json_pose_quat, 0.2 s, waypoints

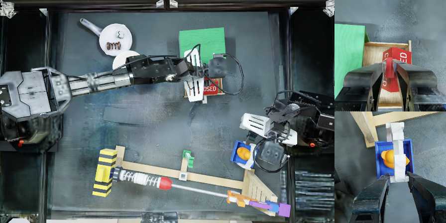R -56 -269 107, -52 19 -83, 36 93 -1, 24. L 149 -138 83, 5 -61 -79, -100 -10 1, 7. Camera -9 -22 846, 7 2 -100, 1 -100 -2
{"right": {"position": [-0.056, -0.269, 0.107], "rotation": [0.287, -0.175, -0.941, -0.048], "gripper": 0.024}, "left": {"position": [0.149, -0.138, 0.083], "rotation": [0.221, 0.702, -0.635, 0.234], "gripper": 0.007}}

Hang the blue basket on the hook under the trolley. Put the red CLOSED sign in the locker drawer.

{"right": {"position": [-0.096, -0.248, 0.119], "rotation": [0.293, -0.144, -0.944, -0.054], "gripper": 0.000}, "left": {"position": [0.153, -0.133, 0.071], "rotation": [0.213, 0.702, -0.640, 0.228], "gripper": 0.022}}
